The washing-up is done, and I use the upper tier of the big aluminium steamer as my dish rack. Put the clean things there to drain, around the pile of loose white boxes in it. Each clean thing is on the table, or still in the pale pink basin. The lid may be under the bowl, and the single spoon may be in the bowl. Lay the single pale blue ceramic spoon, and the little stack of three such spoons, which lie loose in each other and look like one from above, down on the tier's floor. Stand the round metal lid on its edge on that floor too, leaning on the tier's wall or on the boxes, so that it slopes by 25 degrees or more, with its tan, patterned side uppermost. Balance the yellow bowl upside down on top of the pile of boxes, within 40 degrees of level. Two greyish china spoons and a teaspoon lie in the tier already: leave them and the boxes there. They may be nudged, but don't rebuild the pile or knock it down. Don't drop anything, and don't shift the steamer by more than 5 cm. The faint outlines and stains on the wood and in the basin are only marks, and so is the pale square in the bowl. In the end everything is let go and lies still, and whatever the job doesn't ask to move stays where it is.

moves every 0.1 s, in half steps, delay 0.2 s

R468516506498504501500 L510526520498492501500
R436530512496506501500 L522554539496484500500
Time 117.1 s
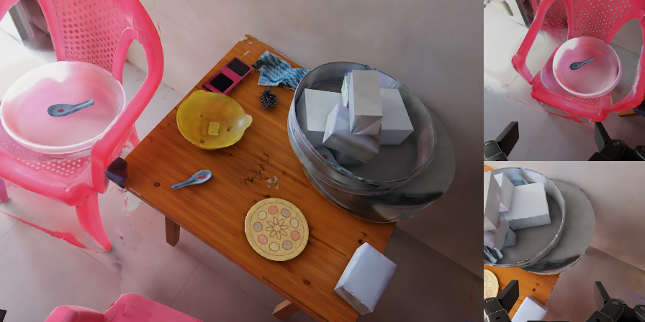C559 R642621326505589546599500489088e612572179 L377623349505589546600498493088e383570202

R400548520494510500493 L532586565494472500491
R391554523492514501493 L533592573492464501491
R381558525487518501488 L534594575490456502486
R379558526488520503493 L534588575488450498493
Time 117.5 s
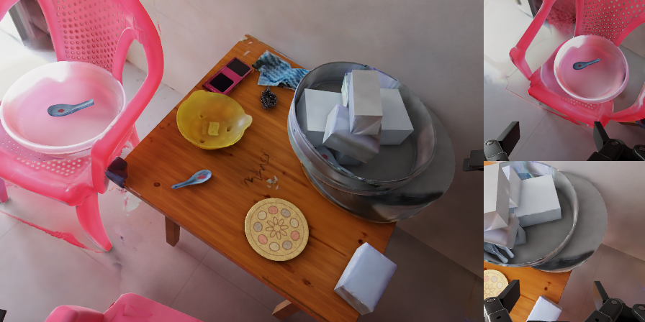C559 R627628328507590542599500484084e612570182 L381636358499591542600497508083e385562212

R379556526486522503487 L530578570488452498487
R378556524487524505492 L526572565488454498493
R378554524485526506486 L523566560490454497488
R379556526483526507492 L523566558491454495494
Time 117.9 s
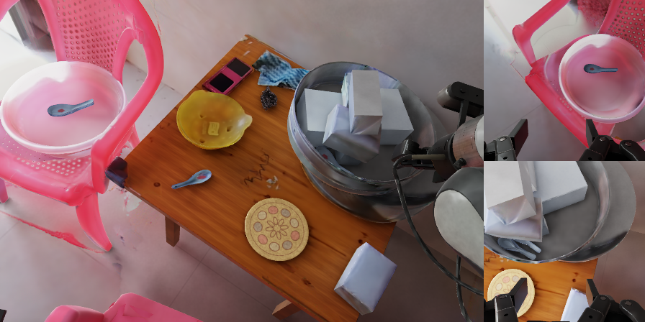C559 R602641332511594532595500469069e609561194 L388655372488594532590497543068e393549242

R381556525484526508486 L521562554491456495489
R378556524484528508492 L520560552491456495494
R378554522484528508488 L523560553491456495489
R378556522485528510494 L524564555493456492494
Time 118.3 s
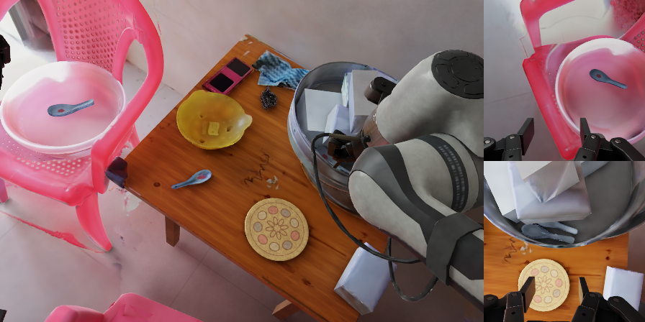C559 R576653337510598519587501451052e605551216 L393669382484597520571497571055e391547268

R383556524487526510490 L526572561494450490490
R383556524488524509495 L526576565494446490495
R382556523489522511494 L531588574494442490490
R387554525491522510500 L534596581495440487495
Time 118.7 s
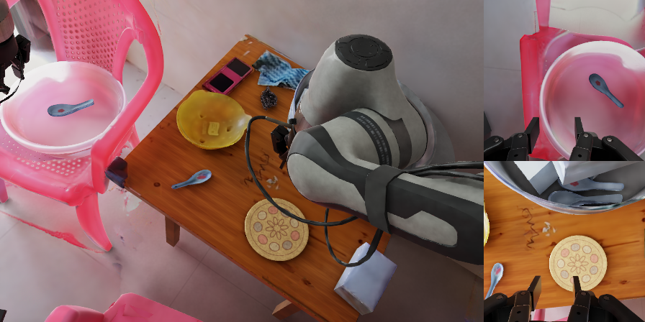C559 R550665340505600506575500434039e605549243 L398684393486599509540498592043e381554293

R387558525493520509500 L535600583497444488495
R380560521493520509500 L532600582497448488500
R381562521494516507500 L533598579500456489500
R389562524496514506500 L533598577501460491500
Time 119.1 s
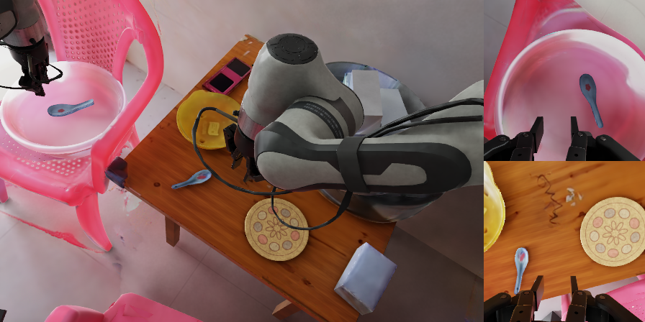C559 R526677344497600499564501423035e610556275 L406705409494600501497499600035e376571317

R401562522497510503500 L526592567502474495500
R416560520 L525584559501486497500
R438556518 L517570543502492499500
R451554513 L509564533
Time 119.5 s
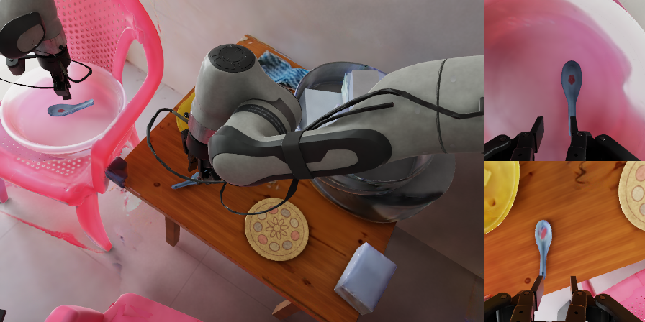C559 R504690347493600495557500418035e601570294 L412725423500600500473500596035e379590332

R478530509 L504534516
R491508506 L501508508
R503494503 L499492503
R504498499 L497496499
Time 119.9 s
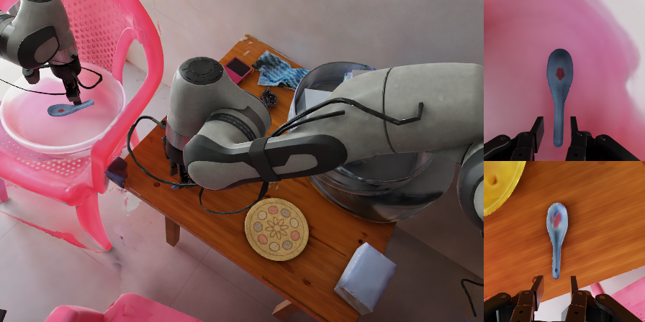C559 R495699349493600495557500418035e594579299 L414736428500600501471499596035e382601337

hold
hold
hold
hold
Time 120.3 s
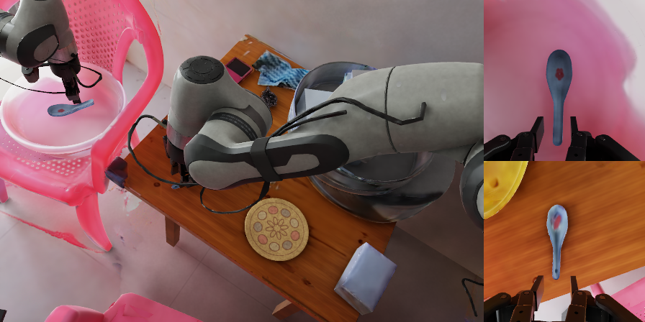C559 R496699349493600496557500418035e593579299 L414735428500600501471499596035e382601337

hold
R496522501 L503522501499502498500
R493546503500502500500 L504546500499504498500
R491558506502502499493 L503560503501504497493
R492550507502502499493 L502552506502502499493
R496536506502500499493 L500536506500502500493
R500534504 L501532504
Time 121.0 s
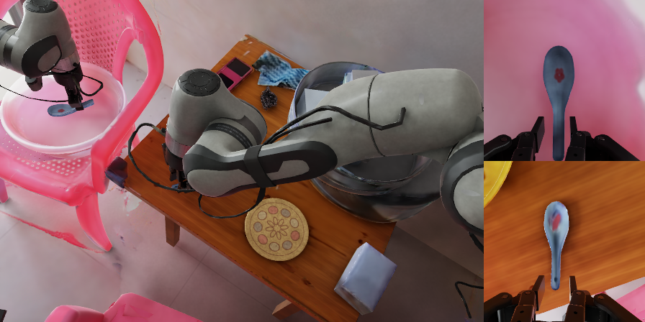C559 R495709349493600495556500417028e591584301 L414746428501600501473499596028e383607339

R499522503 L501520502
R499504503 L499506503
R499496503502500499474 L500496504500500500474
R500498500501500497474 L500500500500500500474
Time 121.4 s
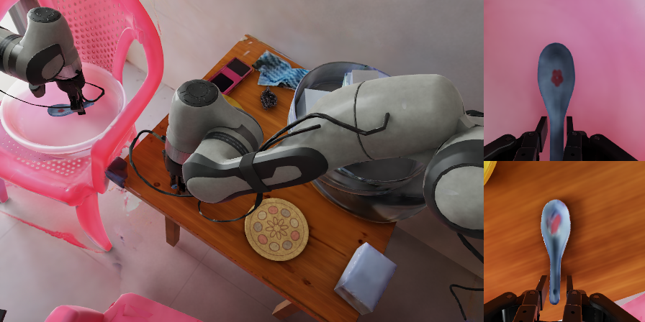C559 R495713349493600496556500417026e590586302 L415750428501600501474500597026e383611340

R502500499499500498478 L500500500500500500477
R503500501500500500488 L500500500500500500484
R501500502500500500488 L500500500500500500484
R500502500500500500488 L500502500500500500484
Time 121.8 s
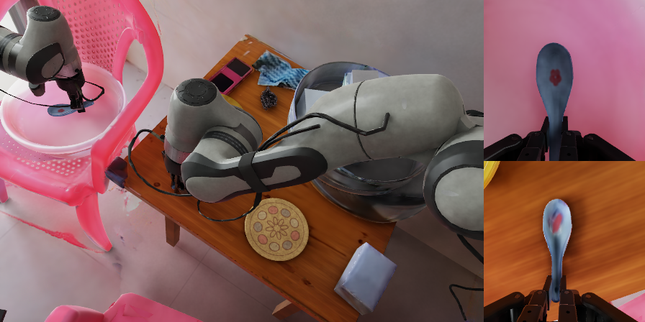C559 R495713350493600496556500417012e589586302 L414750428501600501474500597016e383611340

R500476500 L500476500
R500450500 L500450500
R502432499 L499432498
R503436497 L500434496
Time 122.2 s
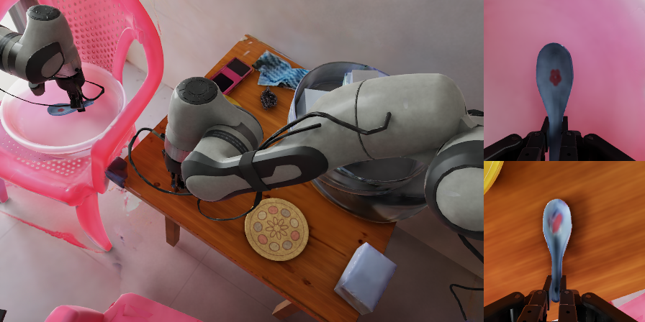C559 R494710350493600496556501417012e590585301 L414747429501600501474499597016e383609339

R503470497 L500468496
R503494497 L500492496
R501506497 L501504497
hold
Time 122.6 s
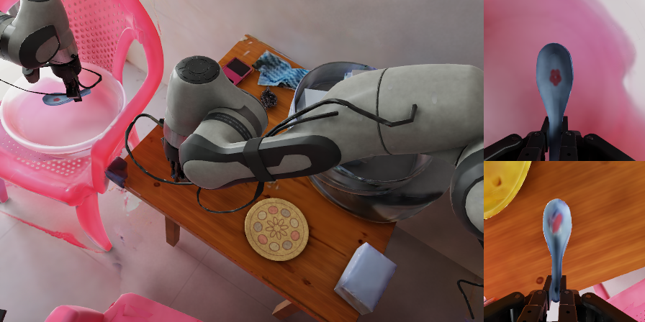C559 R495700350494600496556500417012e591579298 L414737429501600501474499597016e383601337

hold
hold
hold
hold
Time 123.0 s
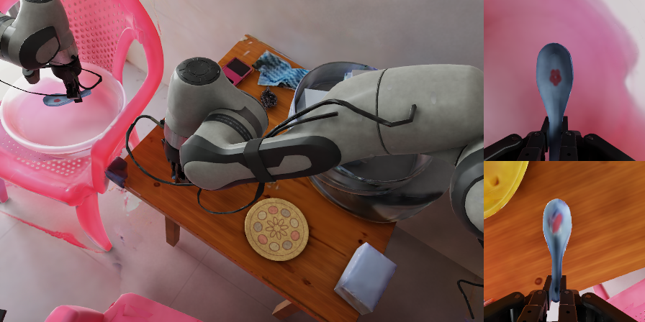C559 R495700350493600496556500417012e593577297 L415737428501600501474500597016e383599336

hold
R515468494 L508466488500510500490
R528438489501502502490 L517432478501522502490
R558406479500504504490 L533398457501538502490
R574402471498504507490 L542392443499550503490
R590406471499504509490 L553404432498560501490
R593410474500506511490 L554412434501568502490
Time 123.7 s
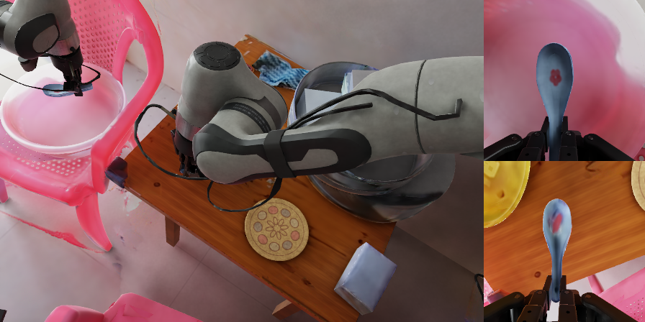C559 R502687348491600496554502416012e598569290 L420722423501600501496499600016e383589331

R594416476500506511490 L558424434501570502490
R591424479500506511490 L556432435501568502490
R584434484499506509490 L557442437500568500490
R582440485499504509490 L557448437500568500490
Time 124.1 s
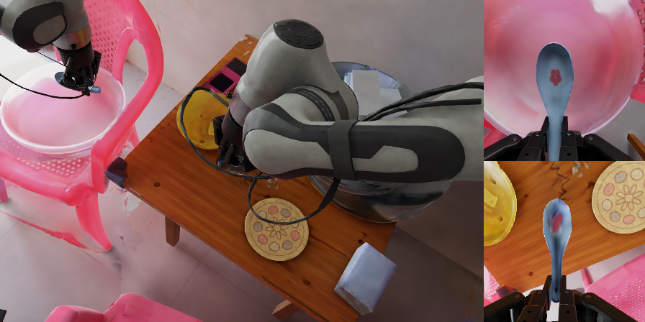C559 R520668344483599497550506414012e608553269 L433703410500600501546499589016e384574321

R593438489500506511490 L557456437501568502490
R607436494501508513490 L560460440503568501490
R616438500501506514490 L562466439503568501490
R615444502501506514490 L561470437502568499490
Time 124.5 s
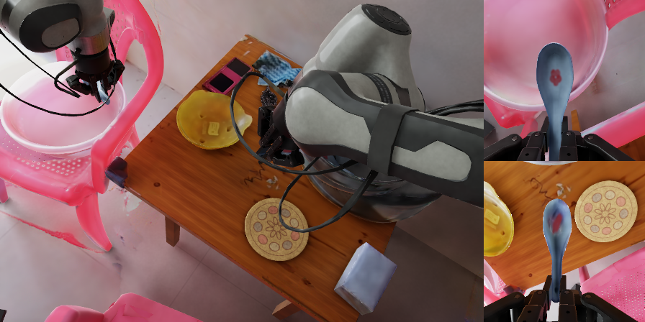C559 R539655343477597498546510412012e605548244 L446693397500600501585499553016e386566313

R618456510501508514490 L565476436502568499490
R619460513503506512490 L568480437502568499490
R620470522503506512490 L571488435502568499490
R620476526501506513490 L574494437502568499490
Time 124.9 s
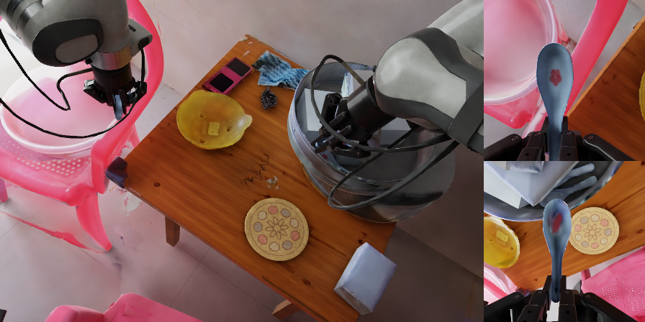C559 R564644345468595501540515410012e605548230 L460686383501600503600499503016e389562307

R618490533501504513490 L581504432502568499490
R617498542502504510490 L586510430502570499490
R611514549500504506490 L594524427501568497490
R603524548500502506490 L596532426501564497490
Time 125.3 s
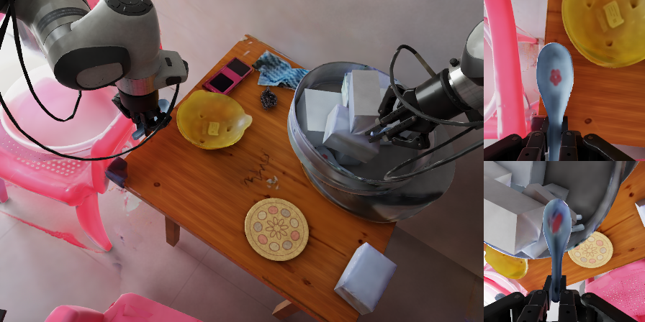C559 R590640351460592504535519408012e608547233 L477685368502600503587499451016e392561306

R580536544 L593544431501554497490
R567544540 L589550437502544499490
R537552528 L574556454502528499490
R521558520 L561556463500514500490
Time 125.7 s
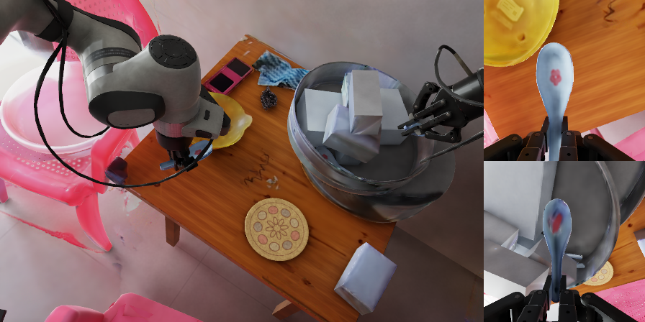C559 R611647361457590505532520408012e616547246 L497692352505600502557499418016e399566311

R504564511 L542552477
R494566507 L532550483
R485566506 L519544493
R485562506 L512540497
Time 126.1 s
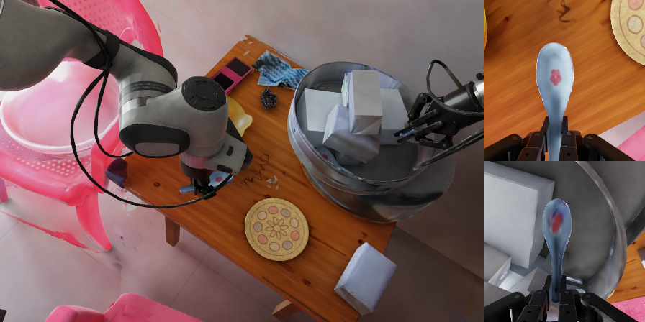C559 R615660364457590504533520408012e621548255 L508703344504600501548499412016e408574316

R487556505 L505536502
R487550505 L505536502
R489536504 L504522500
R491528506 L505508502
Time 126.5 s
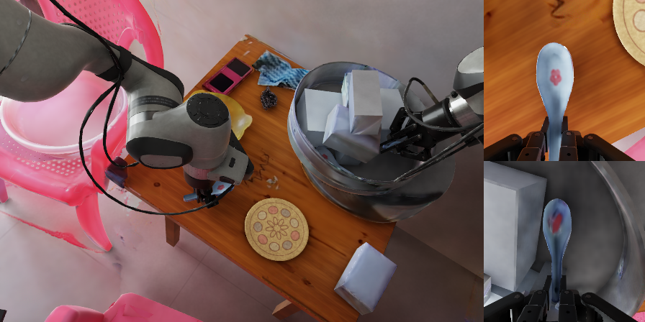C559 R612674365457590504533520408012e624550262 L509712343504600501548499412016e412579318

R495512504
R499502503
R500498500
hold
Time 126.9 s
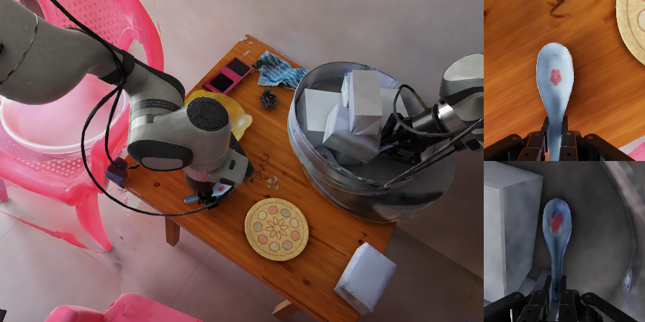C559 R611678365457590505533520408012e625551265 L510713343505600501548499412016e413580319

hold
hold
hold
hold
hold
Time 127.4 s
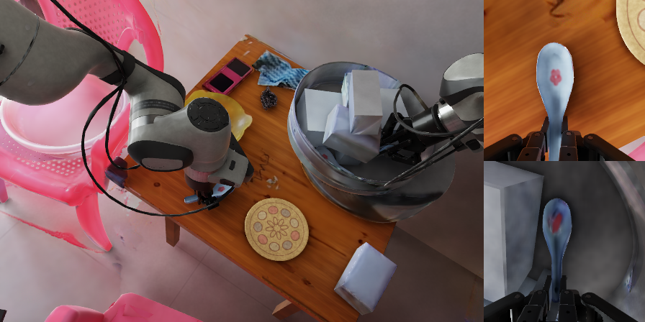C559 R611678366457590505533520408012e625551265 L510713343505600501548499412016e413580319

hold
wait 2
R500498500500502500514 L500498500500500500514
R500498500500502500509 L498498501500500500514
R506474498500500500509 L497468499500500500514
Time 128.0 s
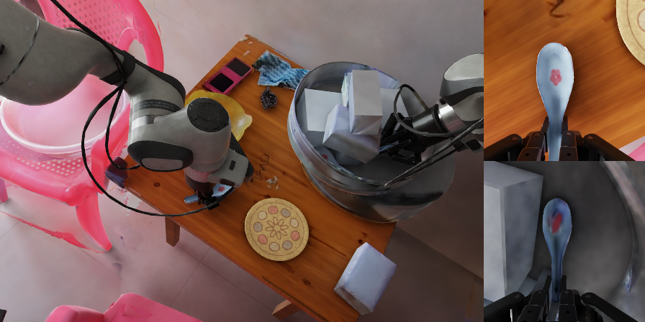C559 R611678365457590505532521408012e624550264 L510713343505600501548499412016e413580319

R511450496 L497440499500500500507
R517426493 L487420499492486501500
R519424493 L478424498484472504500
R515414490 L464442501474456504500
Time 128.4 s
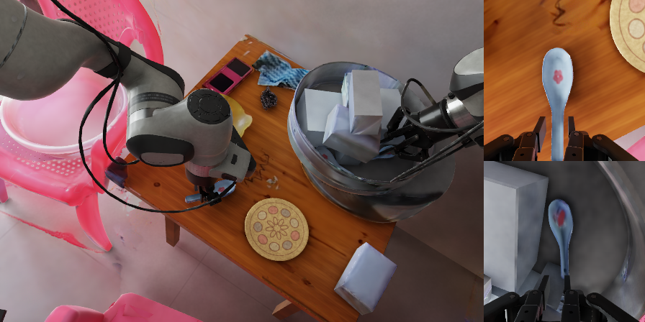C559 R612671365457590506532521408021e623549260 L510705343505600502550499414030e411576316

R511400485 L458448502469444504500
R472418455498498494500 L456456502467442498500
R435448429497498493500 L458462502470442495500
R402492420497498488500 L458470497470442490506
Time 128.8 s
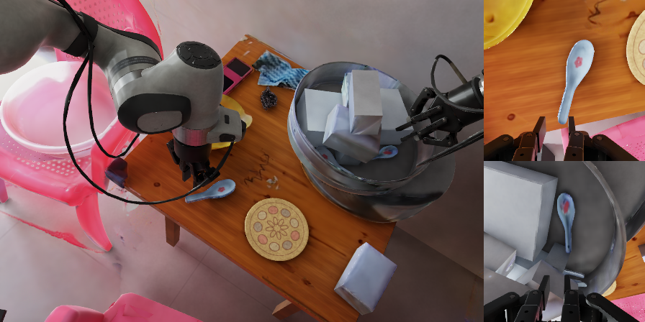C559 R613649361458590505533521408021e617547247 L502692345507598483581485443030e402569313

R395508429499498487500 L463470498471442488506
R389526442499496486507 L463472499472440483506
R388532449500496483507 L464472501475440480500
R387538458500496483507 L463474499478442476500
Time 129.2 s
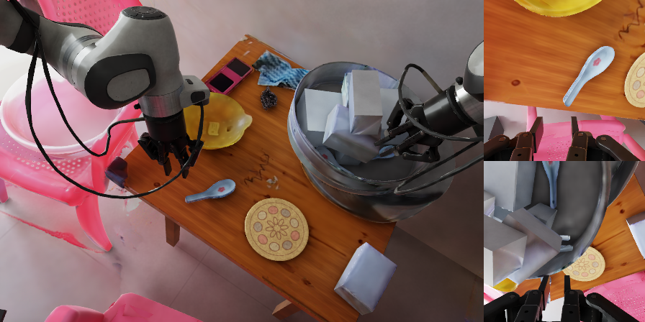C559 R593649347465594503537517409022e609547232 L494686346523593471594472483037e392565311

R385544465500496483500 L463472498480442476500
R384550477500496483505 L461470500483440472500
R385554485499496481500 L460470503486440471500
R384558494497496482500 L456470502490442469500
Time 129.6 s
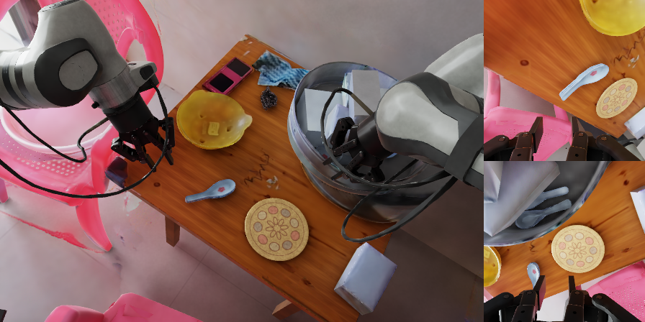C559 R569657338476597501543512410031e605548228 L487681347550582473585458532037e379560304

R387558501498496484500 L457466504494442468500
R403554510499496487500 L451460506498446468500
R419548512500498489500 L446460506502450471500
R433544516500498489500 L446460506502468482500
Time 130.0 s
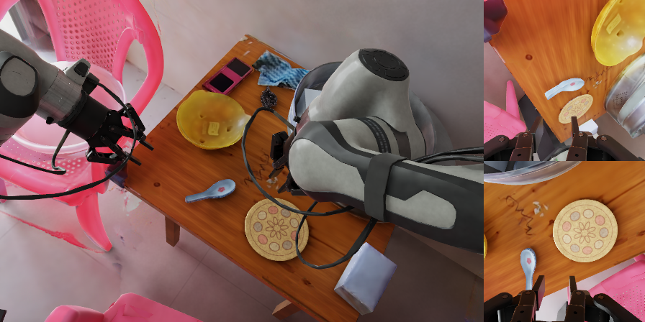C559 R544669335488599500548505412033e605548243 L477675350574568495553447567037e359561298

R435540515501498491500 L448462505503484490500
R426550520502500493500 L470476505
R416560522501498491500 L494488500
R415568525501498491500 L507498497
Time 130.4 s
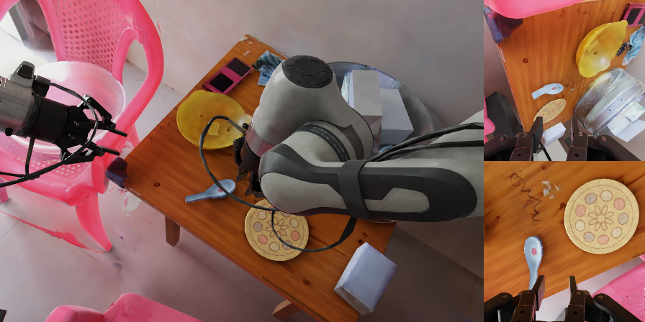C559 R530679337495600500550502413033e608553267 L465668351580559512531442575037e338570294

R427566533500500494500 L505496502
R447558529 L501496502
R461558520 L501496502
R482532514 L501496502
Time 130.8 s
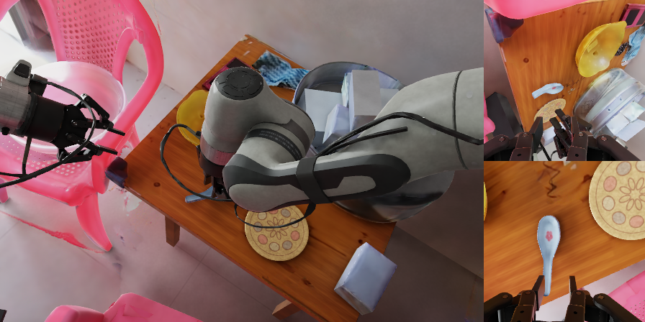C559 R513693341499600499551500414033e603565288 L465668351580559512531442575037e338569292

R495508509
R502492506
R503496501
hold
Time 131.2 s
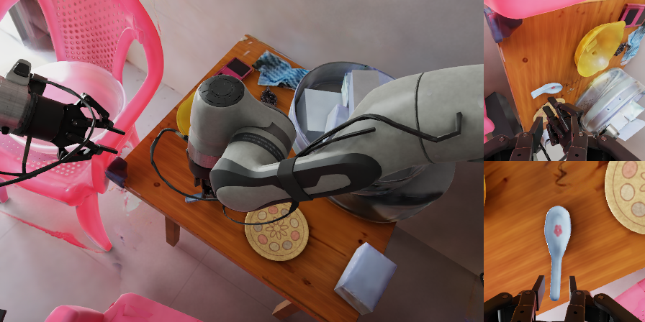C559 R510699343500600500551500414033e599570293 L465668351580559512531442575037e337569292

hold
hold
hold
hold
hold
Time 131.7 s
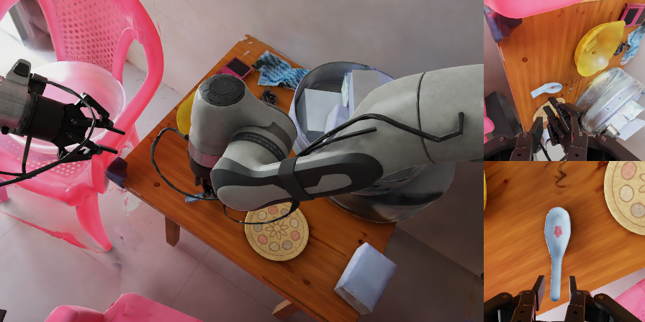C559 R510698343500600500551500414033e599570293 L465667351580559512531442575037e337569292

R497524503
R496548506501502502500
R495562509501504502500
R495554509
R496538506500500500493
R495536504500500500493
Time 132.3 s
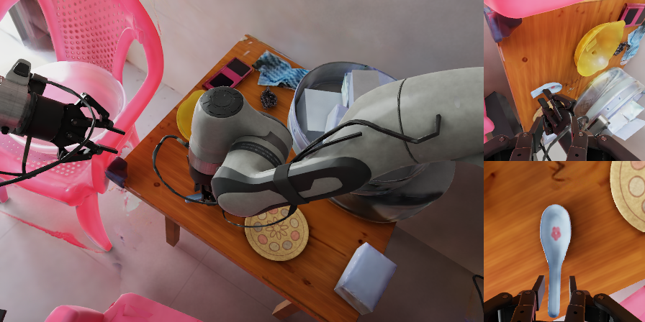C559 R510708343499600499549499413033e598574296 L465667351580559512531442575037e337569292

R497524503
R498508505
R497498503503500501474
R501500502502500499474
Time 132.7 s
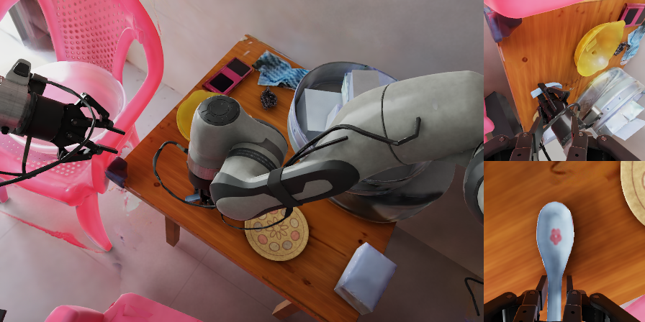C559 R509713343499600498549499413026e596578299 L465667351580559512531442575037e337569292

R500502500502500499478
R501500502502500499485
R501500502500500500485
R501502502500500500485
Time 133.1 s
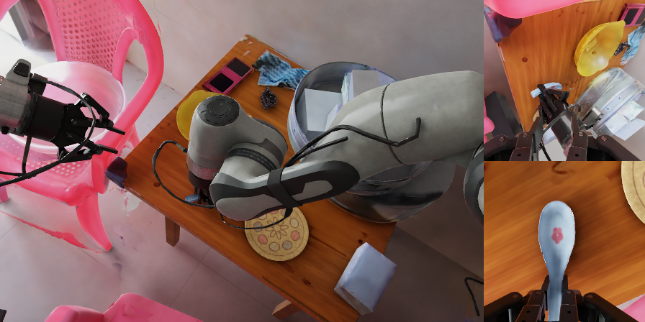C559 R509713344499600499549500413016e596578299 L465667351580559512531442575037e337569292

R500476500
R500452500
R501432497
R502434495
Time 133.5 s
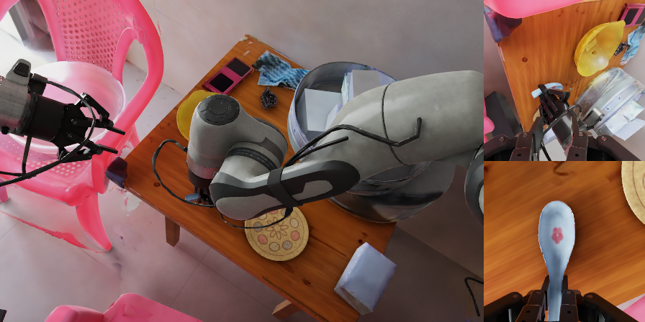C559 R509711344499600499549500413016e596576298 L465667351580559512531442575037e337569292

R500466496
R501490497
R499504498
hold
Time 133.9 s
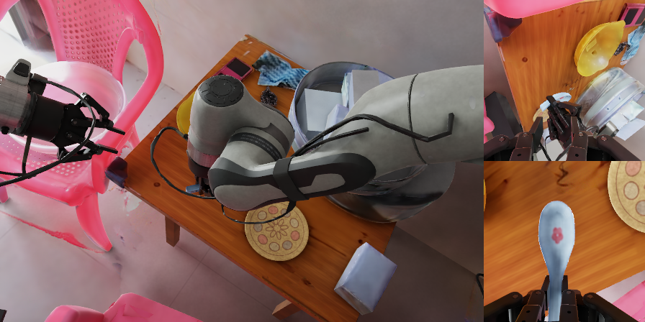C559 R509700344499600500549500413016e598571293 L465667351580559512531442575037e337569292

hold
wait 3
R512468497 L528512517
R526436494 L556522534500496500500
R554402490500502500490 L592536554500492500500
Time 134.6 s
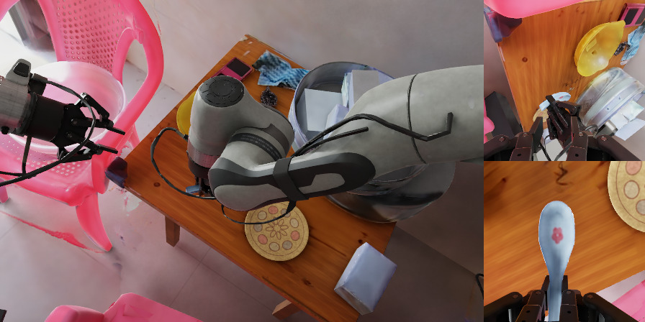C559 R509700344499600499549500413016e599570292 L466668352580559512531442575037e338570295

R569396484499504503490 L601544561500488500500
R582400485 L602550569500488500500
R587402487499504503490 L601552570500488500500
R592406488497504503490 L593554562500488500500
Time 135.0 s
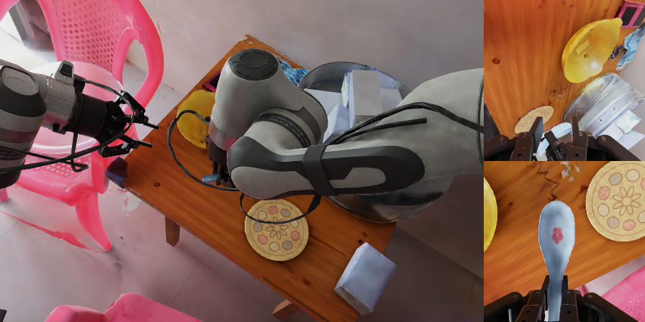C559 R520681343498600499547500412016e605558278 L484674362579559517527442577037e348583318

R597410490497504503490 L586556554500490500500
R606420495497506503490 L562558538
R607426499500506504490 L545556527
R614436505500504504490 L520534512
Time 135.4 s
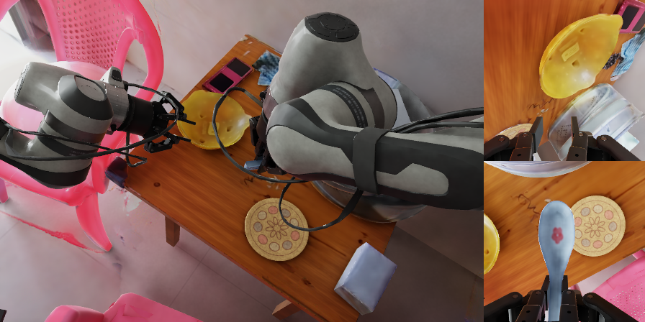C559 R540662341496600498544500410016e607549253 L502685373578558522521442579037e364600334

R617442508500504504490 L505514502
R621454513498506505490
R622462516498506505490
R624480520 L500504496
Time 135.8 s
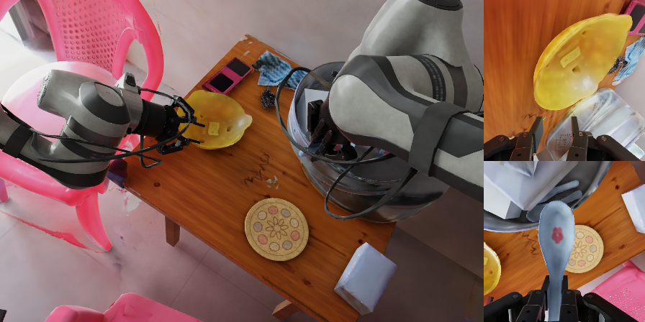C559 R564648343494600497541500409016e606547236 L506690376578558522521442579037e369606337

R624490525499504503490 L501504497
R624512531 L501504497
R619524535501504502490 Le506488498
R601544538 Le506488498
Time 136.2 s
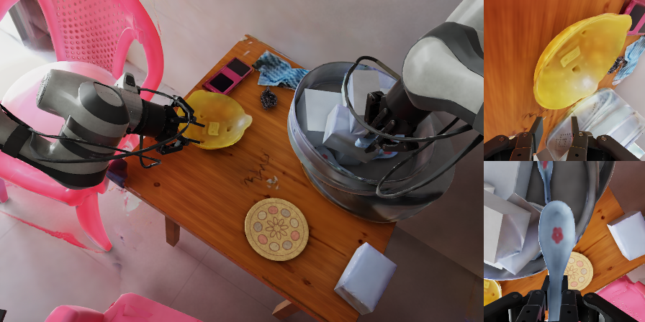C559 R590645348491600496538500407016e608547235 L506690376578558522521442579037e369606337

R587550535
R560558526
R543560522
R522562513
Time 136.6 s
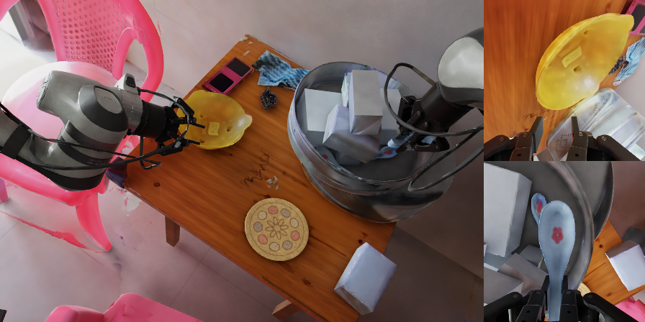C559 R612656355490599496536500407016e613547245 L506691376578559522521442579037e369604337

R512562508
R505562502
R503562501
R501556502
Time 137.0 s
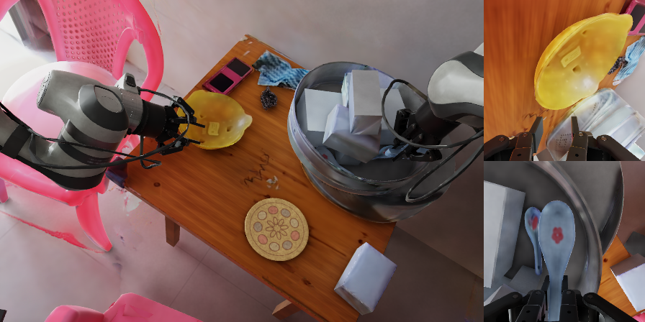C559 R615667357490599496536500407016e617547252 L506690376578558522521442579037e369604337

R501552504
R501538504
R501530502 Le503488497
R501514502 Le503488497
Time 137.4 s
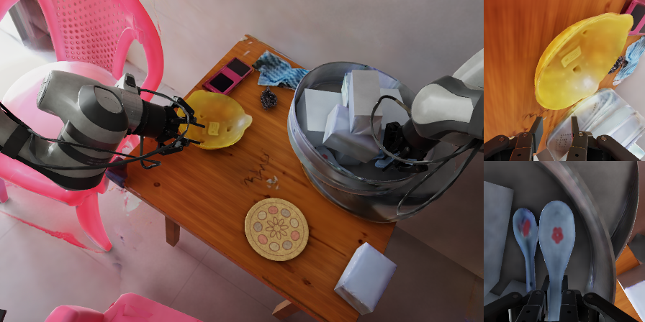C559 R615680357490599496537500407016e620549258 L506691376578558522521442579037e369604337

R501504502
hold
hold
hold
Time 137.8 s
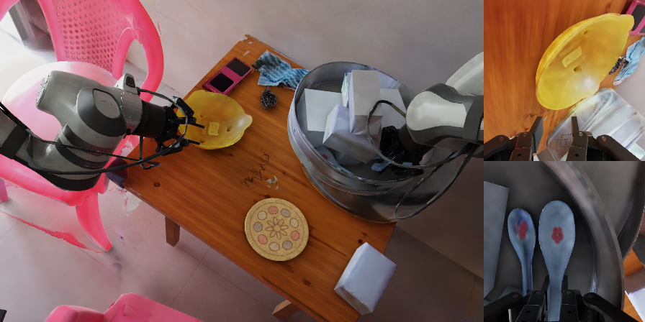C559 R615682357490599496537500407016e620549260 L506691375578559522521442579037e370603336

hold
hold
hold
hold
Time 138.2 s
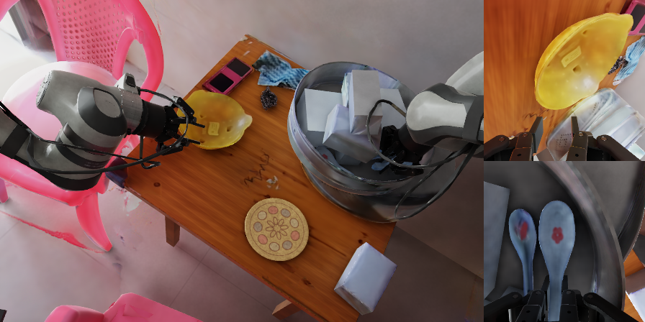C559 R615682357490599496536500407016e620549260 L506690376578558522521442579037e370603336

hold
hold
R500500500498500501514 L510526494
R500500500498500501509 L521552488
